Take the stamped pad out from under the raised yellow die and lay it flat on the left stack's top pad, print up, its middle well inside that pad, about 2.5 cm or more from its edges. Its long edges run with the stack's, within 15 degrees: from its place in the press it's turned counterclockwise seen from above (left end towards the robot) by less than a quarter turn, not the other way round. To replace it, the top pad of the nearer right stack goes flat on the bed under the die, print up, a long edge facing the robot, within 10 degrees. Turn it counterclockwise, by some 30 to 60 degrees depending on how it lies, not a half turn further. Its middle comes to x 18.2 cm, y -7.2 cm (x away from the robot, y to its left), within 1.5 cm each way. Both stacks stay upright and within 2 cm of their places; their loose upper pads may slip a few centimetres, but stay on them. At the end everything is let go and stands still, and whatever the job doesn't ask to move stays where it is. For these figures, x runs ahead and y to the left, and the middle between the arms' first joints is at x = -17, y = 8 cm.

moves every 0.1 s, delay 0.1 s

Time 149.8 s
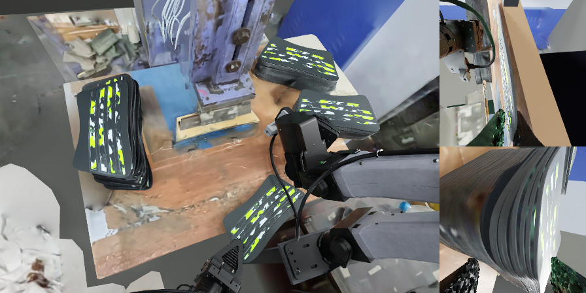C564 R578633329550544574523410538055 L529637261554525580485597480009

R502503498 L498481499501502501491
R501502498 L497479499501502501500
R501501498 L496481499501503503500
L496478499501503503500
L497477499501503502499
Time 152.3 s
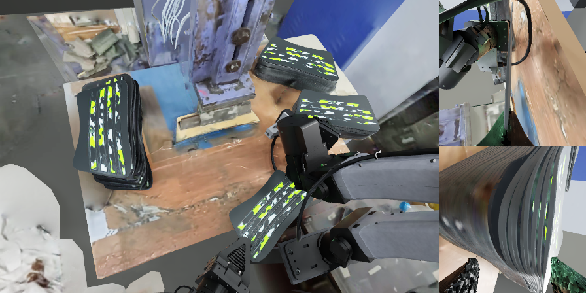C564 R578634328550544574522410538055 L529622261556525579484597481001

hold
L486500494500498500499
L472499488501496500499
L464498484501494499499
L463491483501492497499
L461488485501490495499
L460488489501489495499
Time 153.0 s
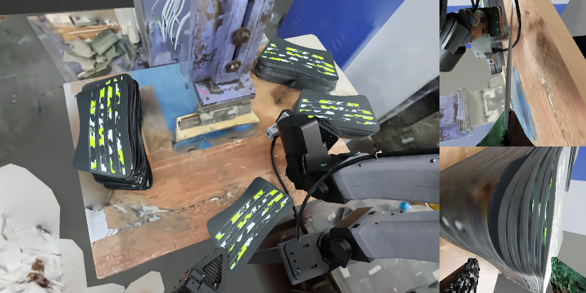C564 R578634328550544574522410538055 L517621255553526581482597481001

L458485494502485497499
L457482499503481498499
L459480501503479499499
L456481504503478500499
L454481506503477503500
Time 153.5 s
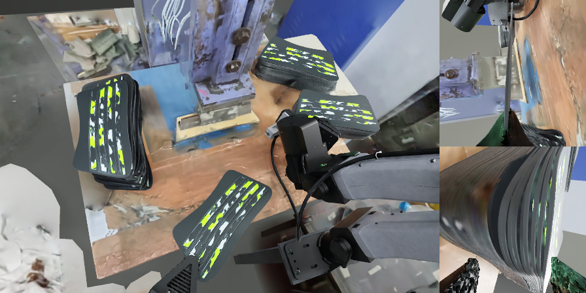C564 R578634328550544574522410538055 L503613253540521589490598481001

L456478506504477503499
L458475509505477502499
L457475512505476502499
L460480512505479503499
L460481520506478503499
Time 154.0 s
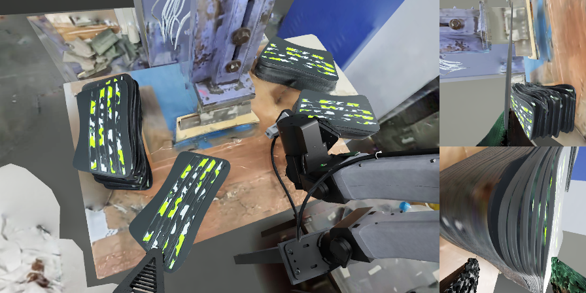C564 R578634328550544574522410538055 L490605256518521596495598479001

L458483527508476503499
L465483525508479502499
L473484528508481501500
L478488532508481501499
L480491535508481501499
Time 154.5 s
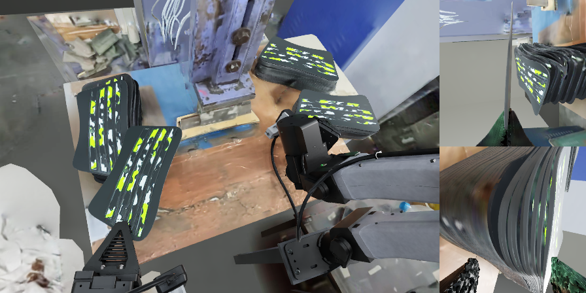C564 R578634328550544574522410538055 L476603268492519598499598480001

R500501500 L482495536508482502499
R500503500 L483500537507483503499
R500504500 L484500537507483503499
R500506501 L487503535507485502500
R500507501 L490507532506487501499
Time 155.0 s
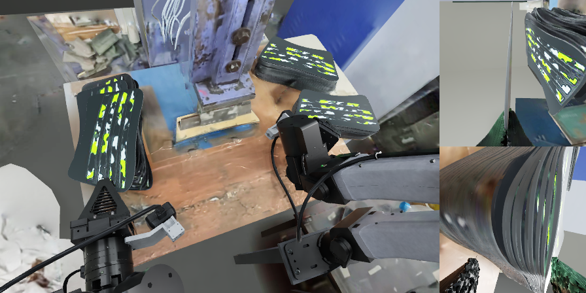C564 R579634327550544574522410539055 L468604283470514594501599485001

R499506502 L494506522505491500499
R499505502 L497508517504494499499
R499507502 L499511513504497499499
R499507501 L498514510
R499507500 L499515508
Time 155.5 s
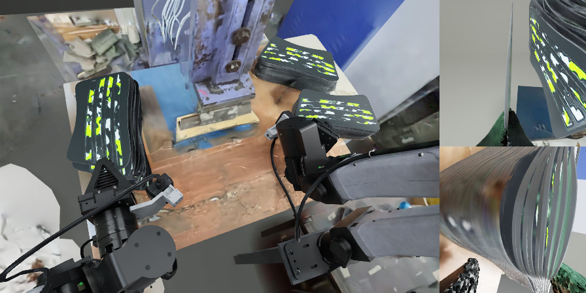C564 R579635328551543574522410537055 L465610291462511592500599488001

R499507500 L501510508
R499506500 L502510508
R499507500 L501512506
R499507500 L500511505
R499506499 L500512503
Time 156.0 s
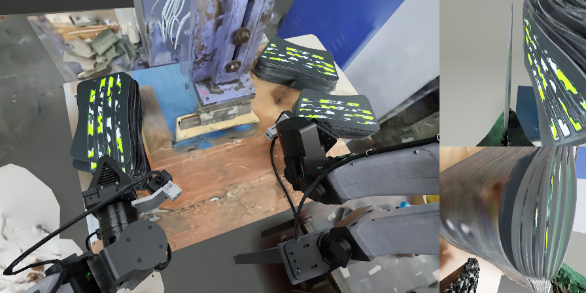C564 R579635328551542575522409536055 L465612293462510592502599490001

R498506499497499501500 L501513502
R498506498497499501500 L501514501
R499505499497499501500 L501512500
R499505498 L500509500
R499505498497499500500 L500507500
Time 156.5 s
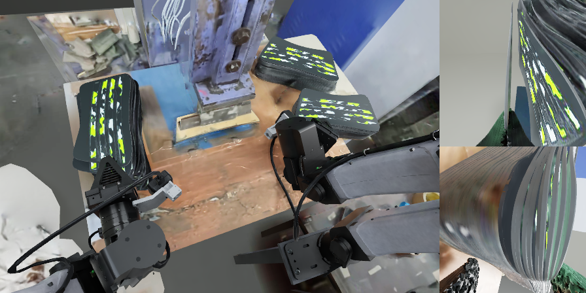C564 R579635328551542575523409535055 L465614294462510592502600491001

R499504498 L500507500
R499504499 L500508500
R499503499 L500508500
R499503499 L500507499
R499503499 L500503499
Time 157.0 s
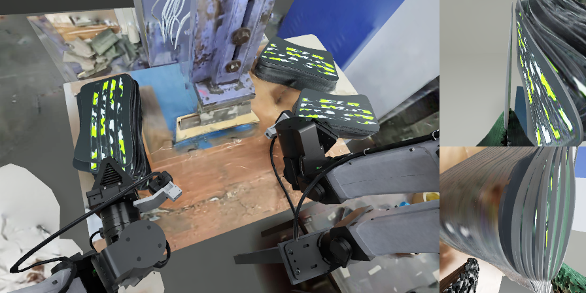C564 R579635328551542575523409535056 L465616294462510592501599490001

R499503499
R499503499
R499503499
R499503499
R499503499
R499503499
R499503499
R499503496 L496500498
R499502493 L494500497
R499502490 L494500497500500500514
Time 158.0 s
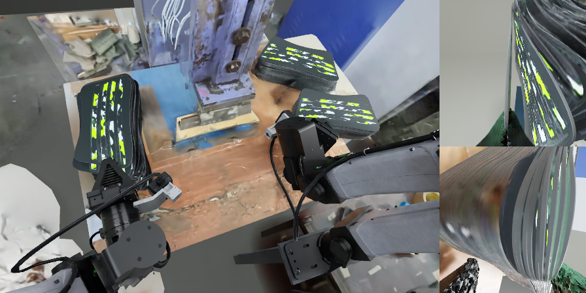C564 R579635328551542575524409535056 L465617293462510592500599489001

R500502488 L497497498500500499513
R501502489 L499496500501500498509
R502502490 L500496500
R502499491 L505496488
R503496492 L510496476
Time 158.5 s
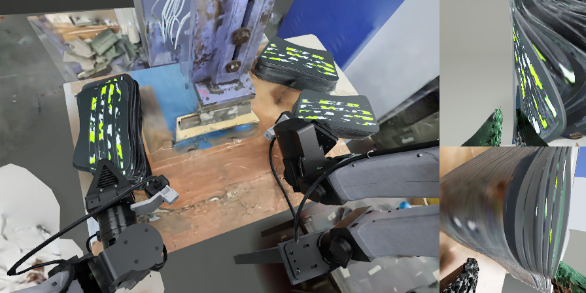C564 R578635327551544574525410536056 L464618292462510592500599489013

R503493493 L512494465
R503491495 L511493461
R503491496 L501487463501496501509
R503491498502501498500 L492484464501495503509
R502491500503501498500 L486479461501496504500
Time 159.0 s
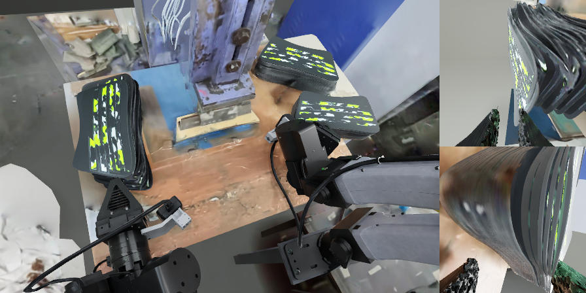C564 R578635325549547573524412540056 L471618283465513593505599488021

R502491500504501498500 L486477465502497505500
R502491501504501498500 L484472465502497506508
R502491501504502498500 L483467467503498507508
R501492501504501498500 L484462469503498507500
R501492501504501498500 L486460473503499507500
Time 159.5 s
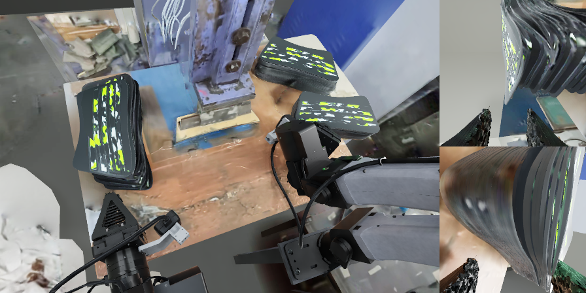C564 R578635325549547573524412541056 L469618275462514592508599488029

R501492502504501499500 L487462477503499507500
R502493502504502499500 L488466480502499507500
R502494502504502499500 L489471485501499507500
R502494502504502499500 L490476488500498507500
R501495502503501500500 L493481492499498507500
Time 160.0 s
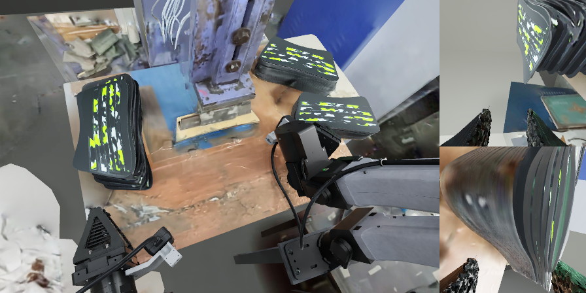C564 R579635324550546573522411541056 L466611269462511592509599492029

R500496503 L496485495498499508500
R499496503 L498488497498499508500
R499496503 L499489498498499508500
R499497502 L499489498498500508500
R499498502 L499489498498500508500
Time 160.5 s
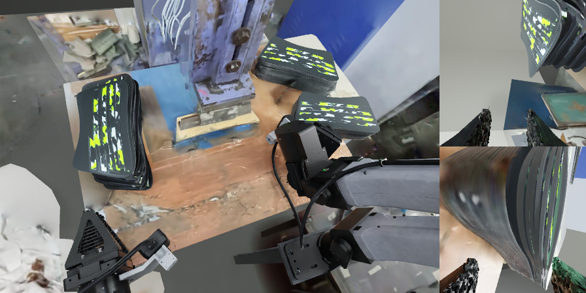C564 R579634325551545574522411539056 L466609268461511592510599492029

L499491498498500508500
L498492499498500507500
L498494499499500507500
L497495499499500506500
L497496499499500506500
